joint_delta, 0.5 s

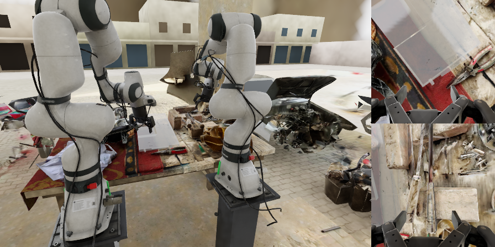R joints -7 9 -5 -125 25 135 -24, 561 -369 177, 11 26 -96, -9 -96 -27, 89. L joints -11 0 -21 -151 -4 162 10, 411 49 124, 16 -12 -98, -63 -78 0, 89. Camera -681 145 562, 90 -29 -34, -30 -95 0

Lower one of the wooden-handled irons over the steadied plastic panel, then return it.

R504497497497499503502501 L500500500500500500500499
